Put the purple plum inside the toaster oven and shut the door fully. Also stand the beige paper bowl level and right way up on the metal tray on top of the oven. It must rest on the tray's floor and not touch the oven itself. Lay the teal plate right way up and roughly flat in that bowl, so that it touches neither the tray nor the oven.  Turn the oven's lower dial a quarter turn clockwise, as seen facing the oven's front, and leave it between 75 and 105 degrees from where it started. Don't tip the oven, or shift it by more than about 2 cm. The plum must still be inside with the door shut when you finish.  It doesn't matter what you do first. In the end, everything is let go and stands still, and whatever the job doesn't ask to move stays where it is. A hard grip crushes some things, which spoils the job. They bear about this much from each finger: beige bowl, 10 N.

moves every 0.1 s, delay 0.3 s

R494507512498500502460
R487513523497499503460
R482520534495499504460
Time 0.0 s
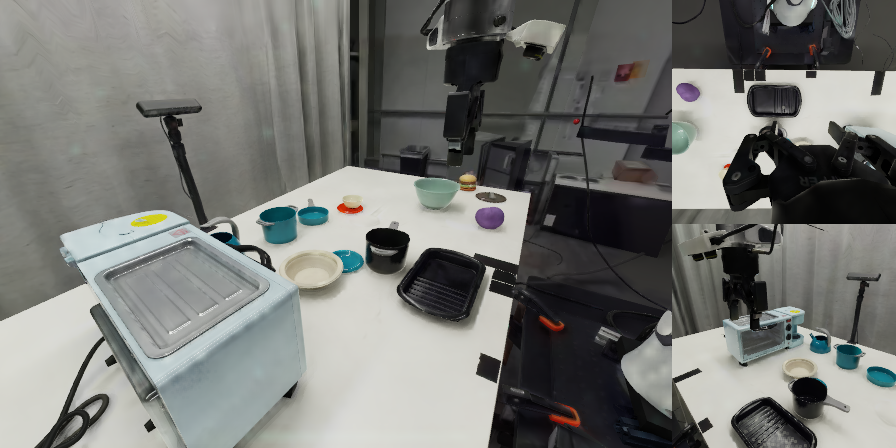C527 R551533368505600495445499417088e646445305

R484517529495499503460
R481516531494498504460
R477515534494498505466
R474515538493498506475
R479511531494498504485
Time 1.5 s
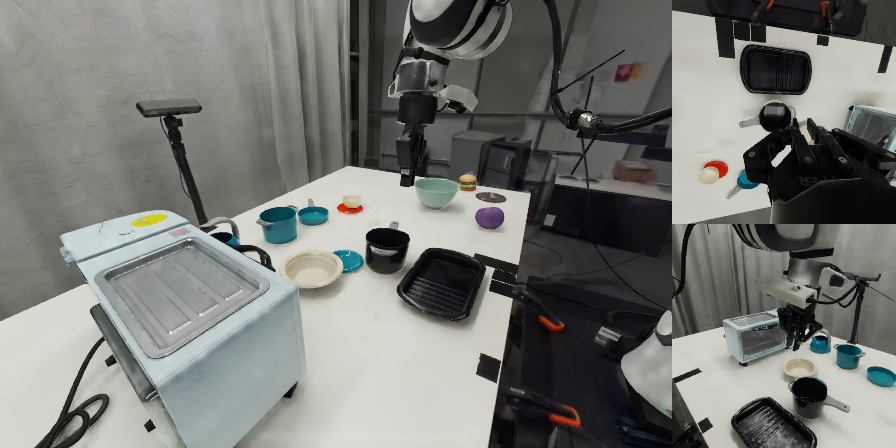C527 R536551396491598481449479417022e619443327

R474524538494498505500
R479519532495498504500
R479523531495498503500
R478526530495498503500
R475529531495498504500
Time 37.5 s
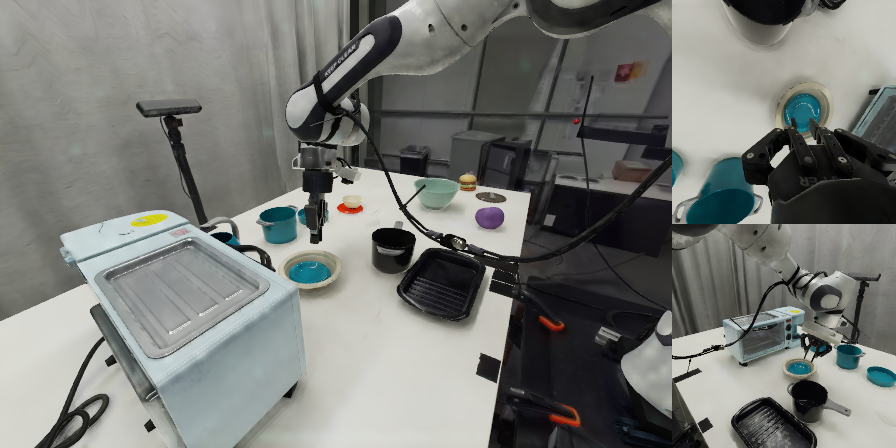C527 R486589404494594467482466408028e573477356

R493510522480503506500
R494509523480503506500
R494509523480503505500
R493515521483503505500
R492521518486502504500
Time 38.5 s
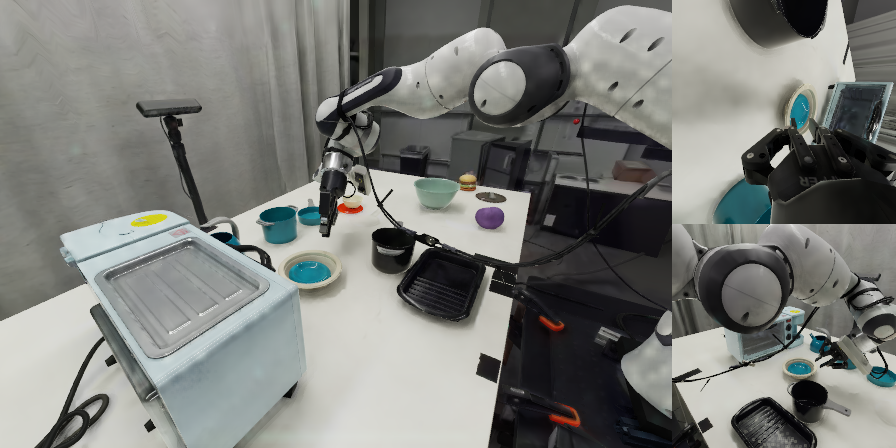C527 R490591414482568429484426434028e577505378

R494516502500503498500
R495515502500503498500
R495514503500503498500
R495512504501503498500
R494511504501503498500
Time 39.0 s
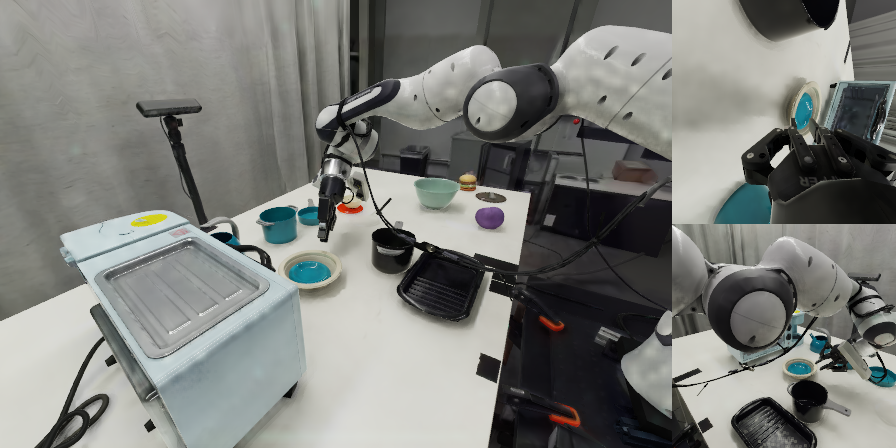C527 R489595414482566427486425435028e576511379

R494510504501503498500
R494510504501503498500
R495510504
R496508503
R497506503
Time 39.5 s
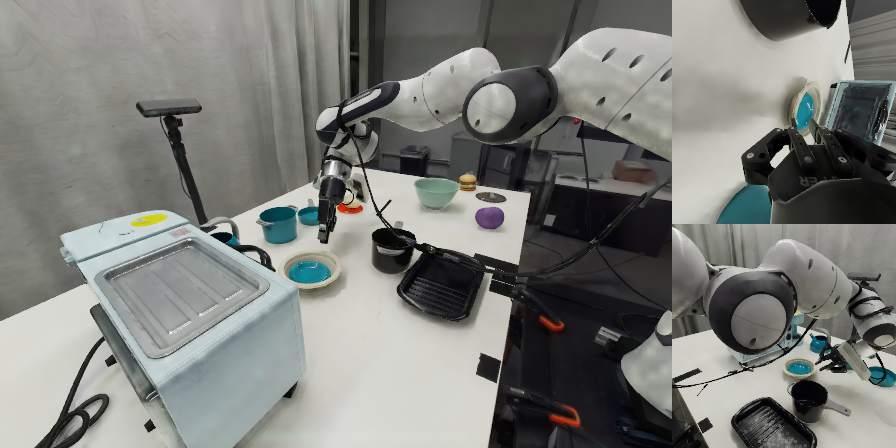C527 R488595414482566427485425436028e576512379

R498502502
hold
hold
hold
R502500499
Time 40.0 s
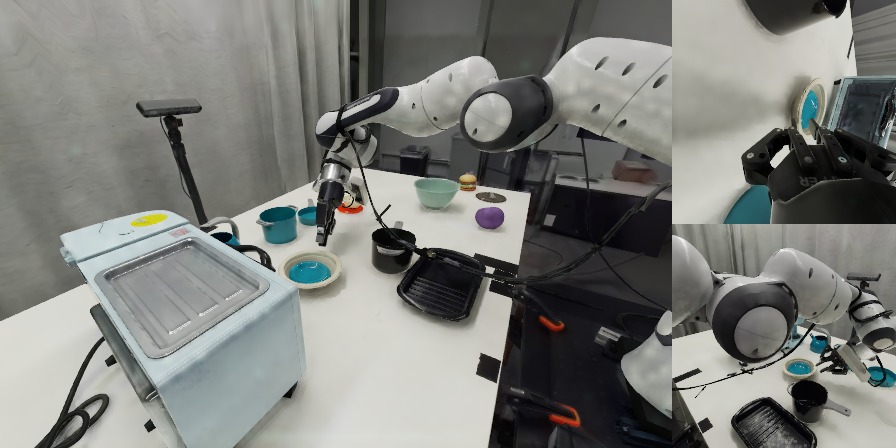C527 R487598415481567428482425436028e576515380

R503501499
R503501499
R503501499
R502500499
R502500499
hold
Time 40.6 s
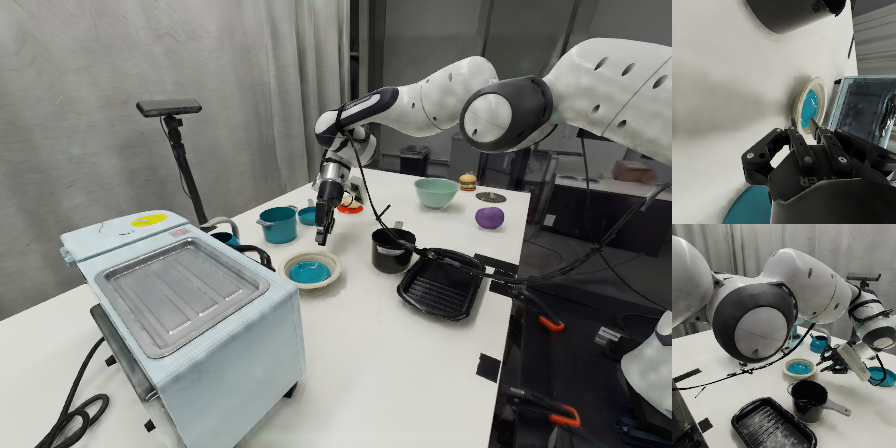C527 R487598415481567428482426435028e576515380

hold
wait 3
R501498499
R501498500
R500498500
hold
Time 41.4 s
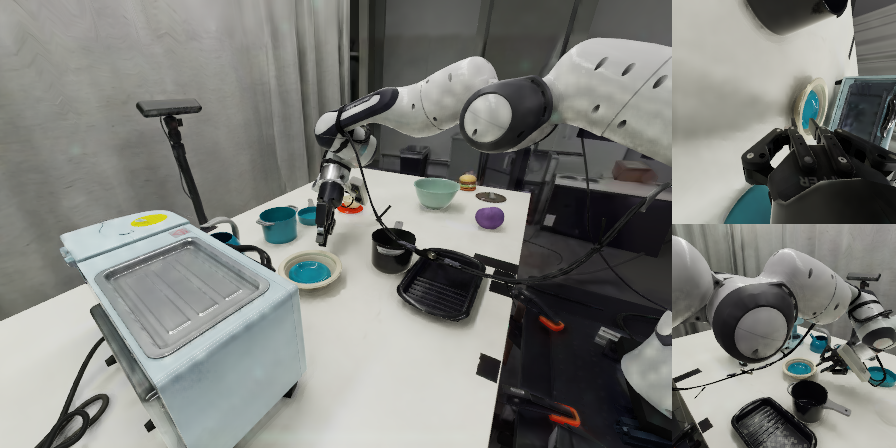C527 R487598415481567428482426435028e576515380

hold
hold
hold
hold
R500503496
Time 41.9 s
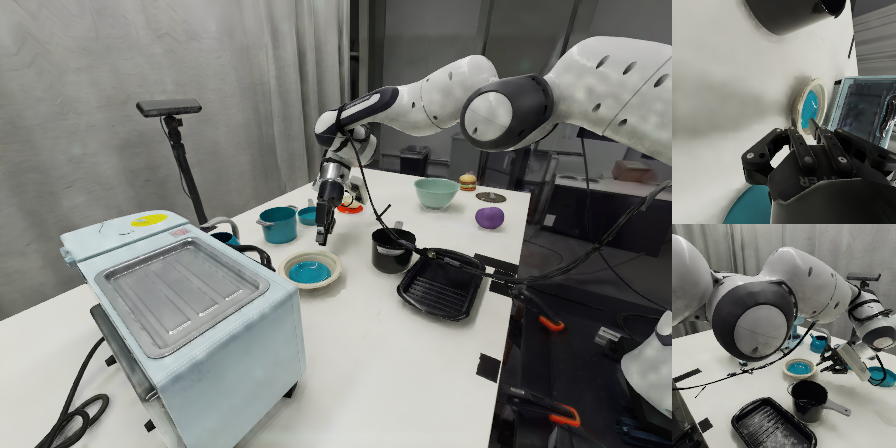C527 R487598415481567428482426435028e575514379

R498506492
R497509489
R496510487
R496509487
R497507488
R497505490
R497504491
R497504492
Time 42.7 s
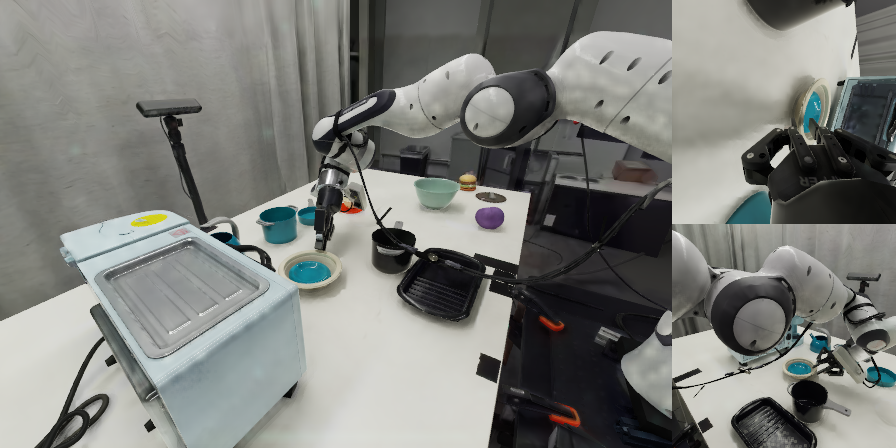C527 R486602411482568429482426435028e575513378

R497504492
R497503493
R497501495
R497499497
R497498499
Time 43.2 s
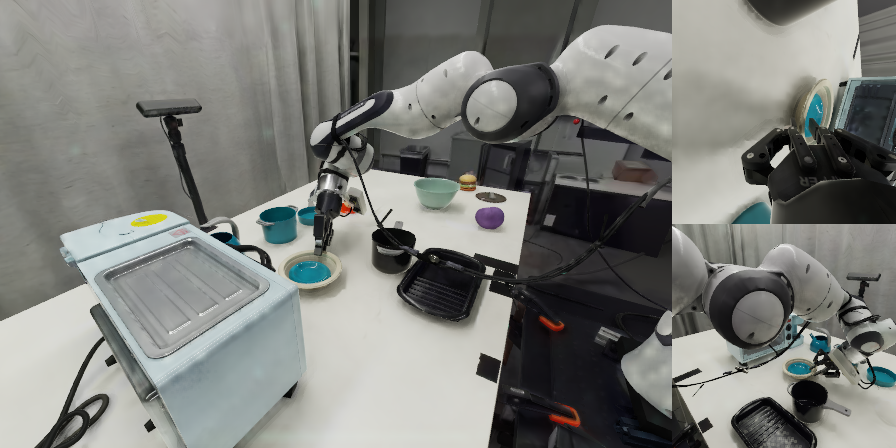C527 R486604408482568429482426435028e574511378

R497498500
R497498500
R497499499
R498499499
hold
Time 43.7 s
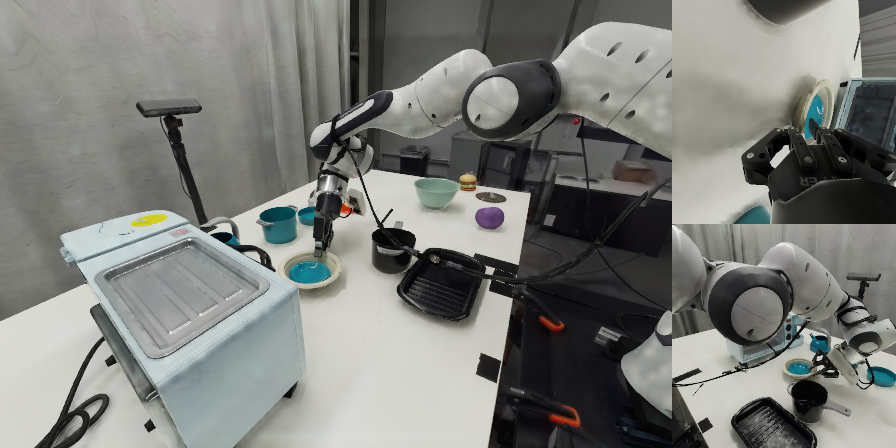C527 R486604407482568429482427434028e574510377

hold
hold
hold
hold
R500501501500500500491
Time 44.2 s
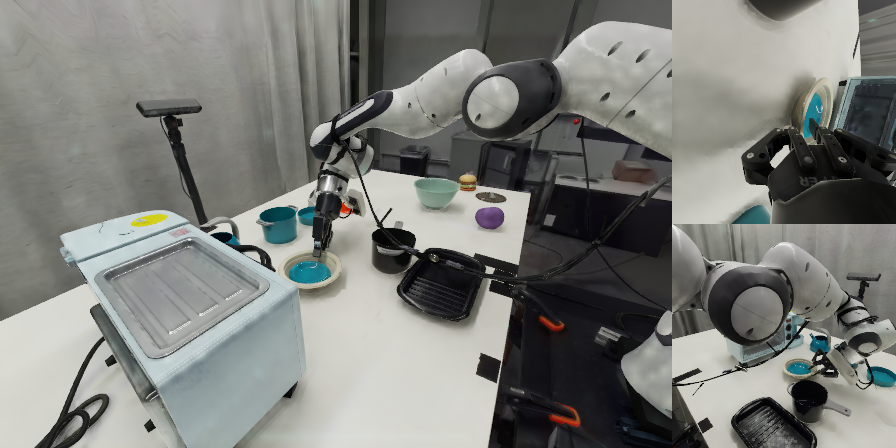C527 R485604407481567428482426435028e574510377

R500502501500500500491
R500502501500500500494
hold
R500502501500500500493
R500502501500500500493
R500502501500500500494
hold
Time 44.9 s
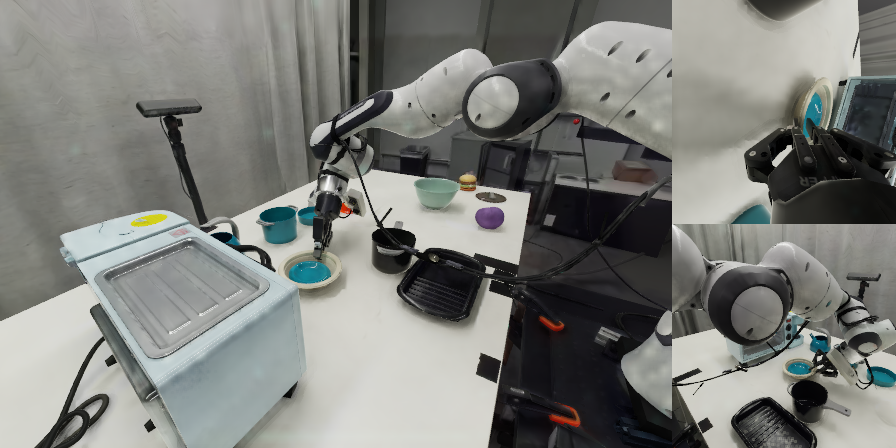C527 R485604407481567428482426435019e574510377

hold
hold
hold
hold
hold
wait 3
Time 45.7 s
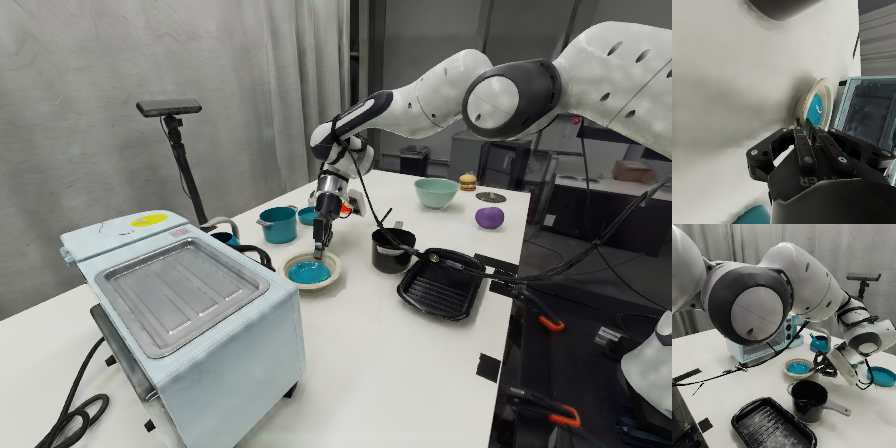C527 R485604407481567428482426435013e574510377

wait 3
R499495501
R499490501
R501482499
R503474498
R506466496
R509462493
R511469491
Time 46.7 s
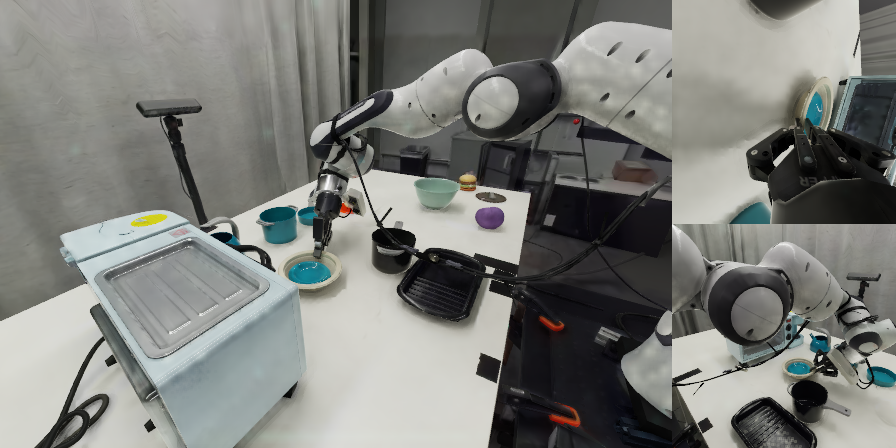C527 R485603408481568429483426435013e574509377

R512478489497500498500
R511486489497500498500
R510491489497500498500
R509493490497500498500
R508492491497500498500
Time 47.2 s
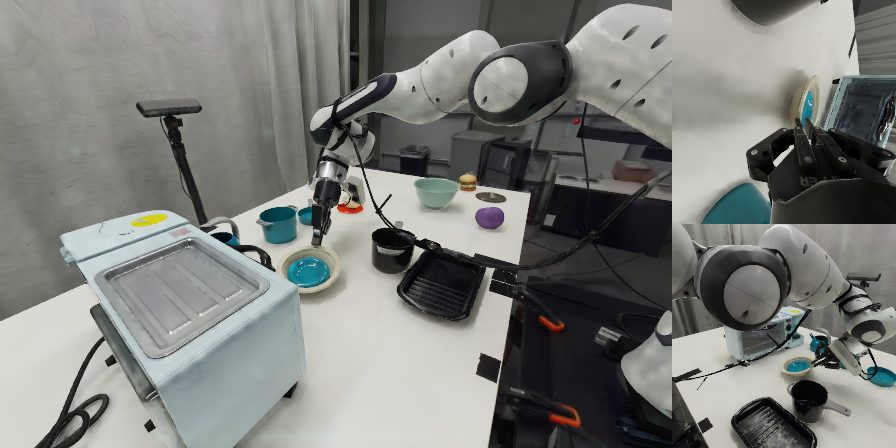C527 R484595409480569430484427433013e575504377

R507492492498500498500
R505494493
R503497495
R502499497
hold
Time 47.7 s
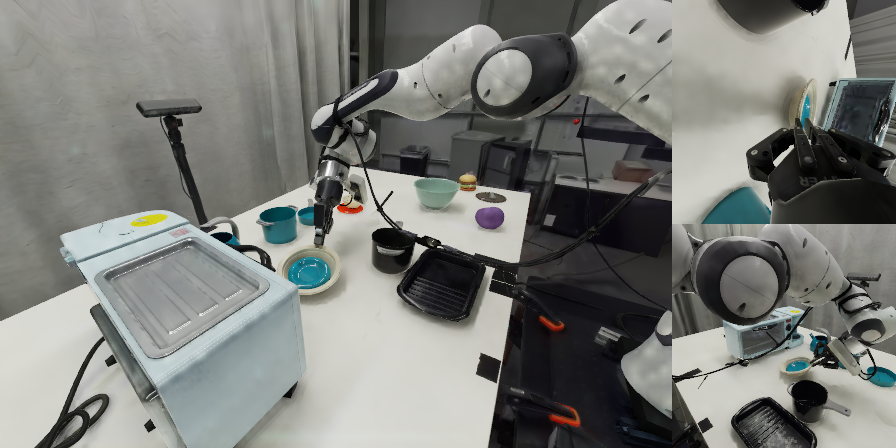C527 R486594407481568429484426434013e576502376

R499502501
R498502502
R498502502
R498502502
R498502502
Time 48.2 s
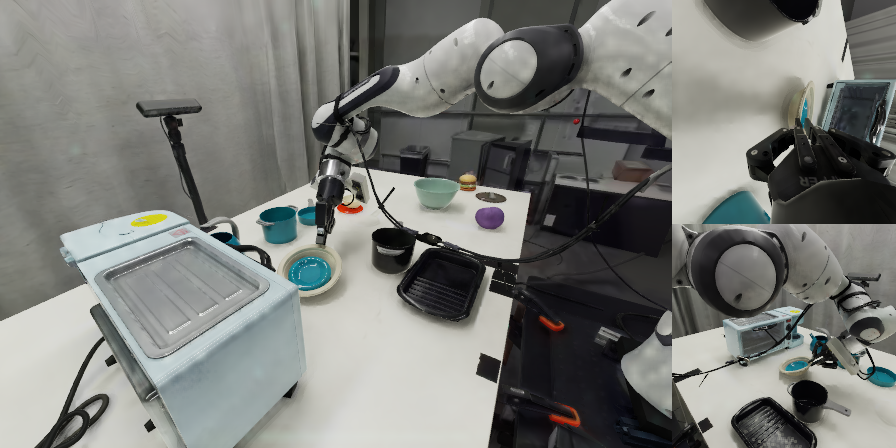C527 R487593406482567428482426435013e576499376

R497502502
R497502502
R498502502
R498502502
R498502502
R498502502
R498501501
R498501501
R499501501
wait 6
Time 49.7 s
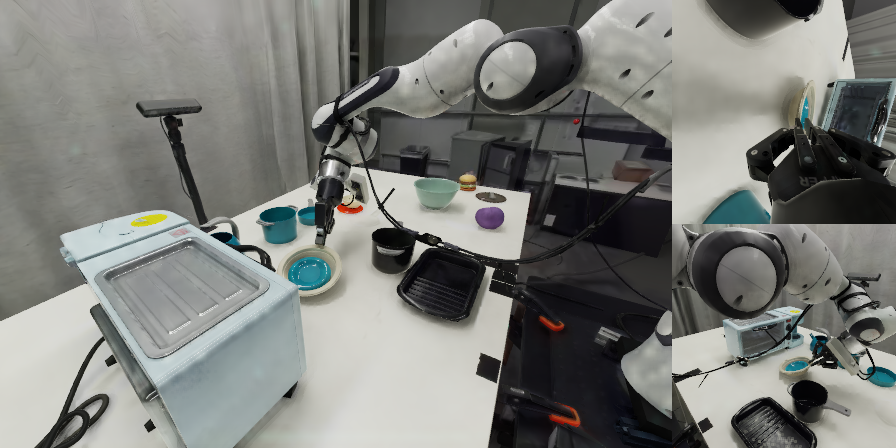C527 R487593406481567428482426435013e576500376

hold
R501504501
R501508502
R501512503
R502514504
R502514504
R501513504
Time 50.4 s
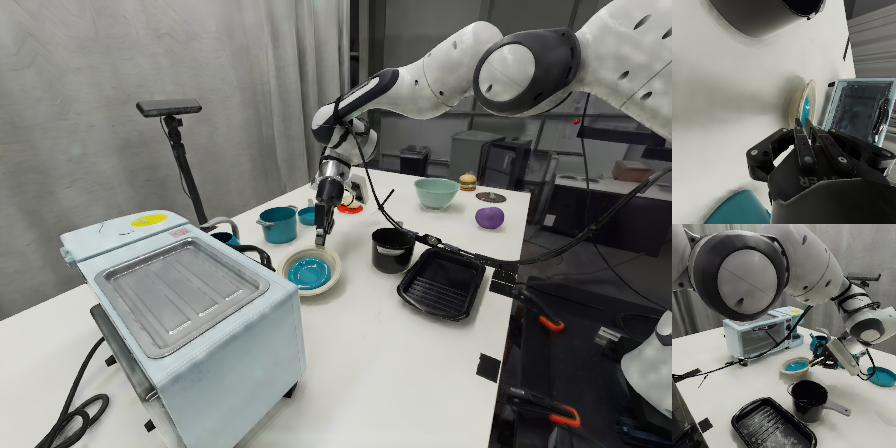C527 R487594407481567428482426435013e576501376

R501512505
R500512505
R500507508500499501515
R499502509501499501515
R499498510500499501512
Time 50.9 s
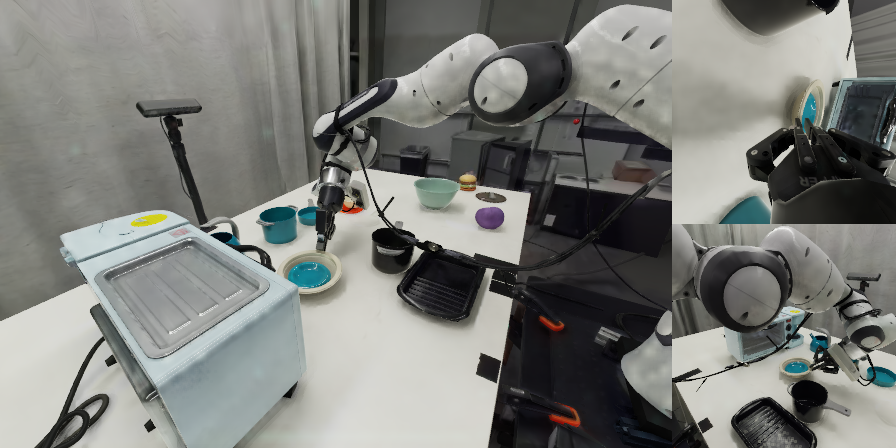C527 R487599407481567428482426436013e575505377

R500495509
R500494508
R501494508
R501496506
R502498503
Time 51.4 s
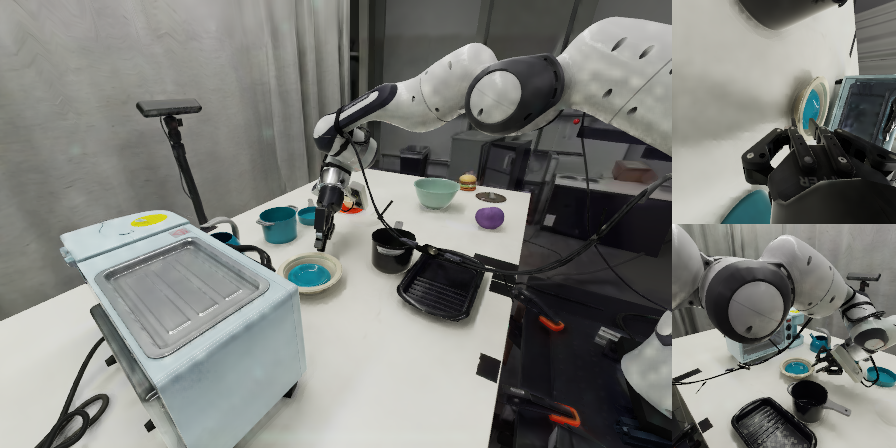C527 R486599411479567429482426435028e575508378

R502500501
R503500499
R503500499
R503499499
R503500499
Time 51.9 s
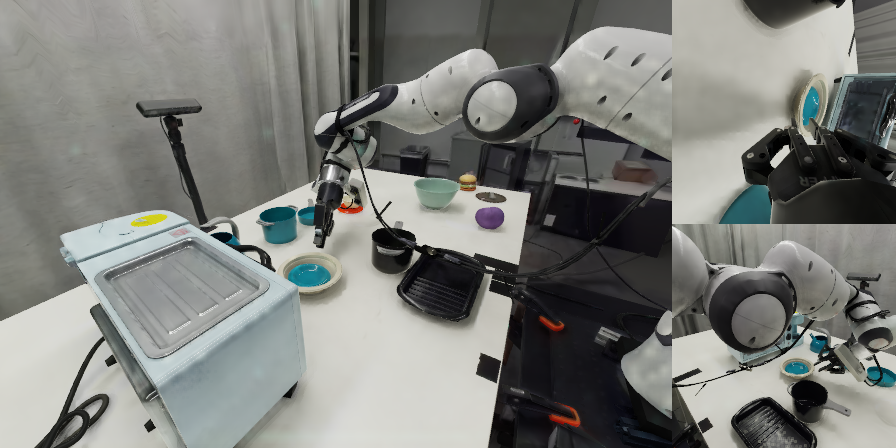C527 R486598413479567428483425436028e576511379

R503500500
R502501500
hold
hold
hold
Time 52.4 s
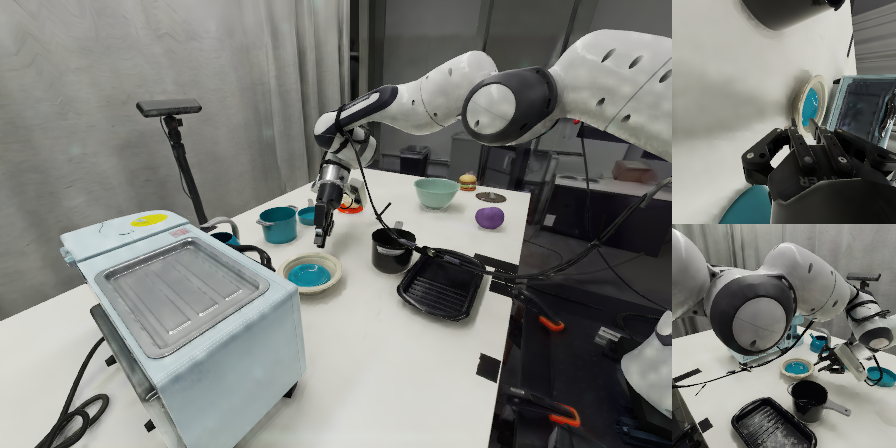C527 R486598413480566428483425436028e575512379

R500501496
R500503492
R499505488
R500507485
R499509484
R499510484
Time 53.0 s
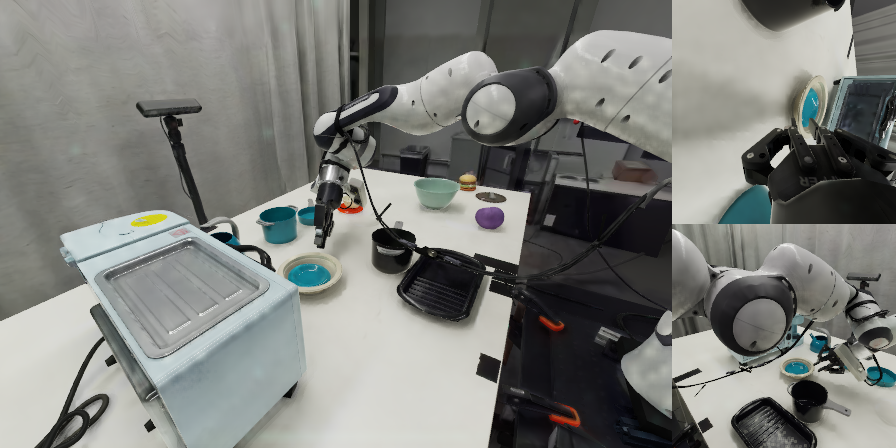C527 R486598412481566428483425436028e575512379

R500506487
R500504488
R501503489
R501502490
R501503489
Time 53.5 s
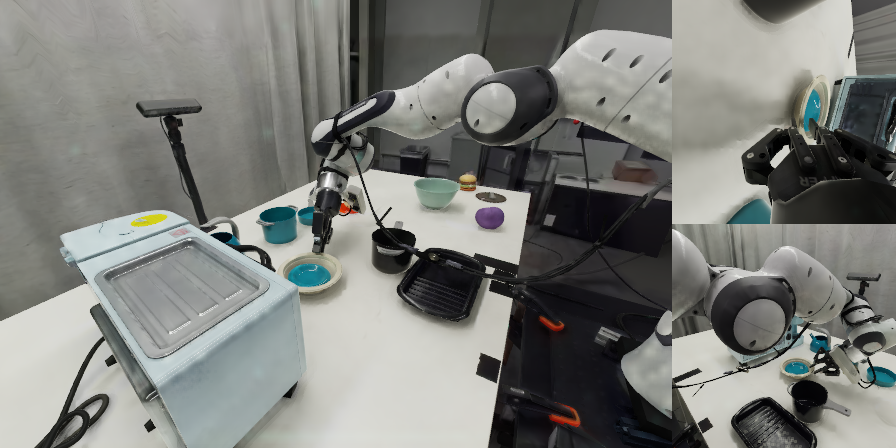C527 R485602408481565427482424437028e575512378

R501504489
R501504488
R501503490
R502501492
R502499494
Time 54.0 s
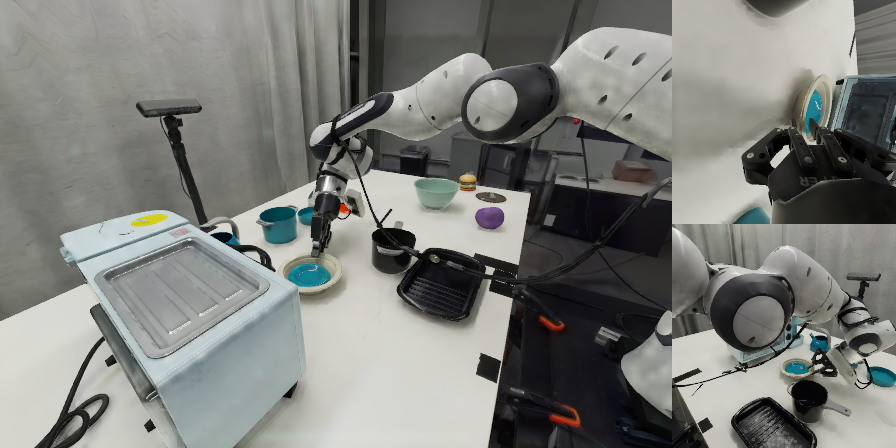C527 R484604406481566427482425437028e574511378

R503498495
R503497496
R503497496
R504498494
R506501492
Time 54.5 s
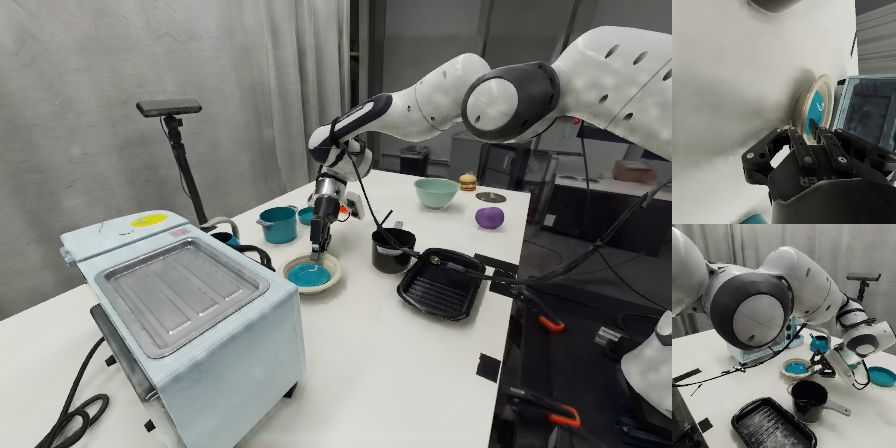C527 R484605405482566427482425437028e574511377

R507506490
R507510491
R506510493
R503507496
R500502499
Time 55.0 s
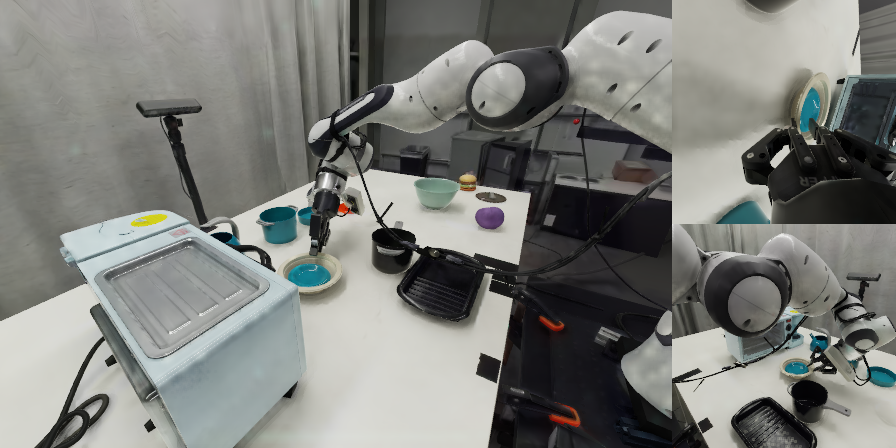C527 R484602405480567429484426435028e574506377

R498499501
R497498502
R498499502
R498499502
R498499502
R498500502
R498500501
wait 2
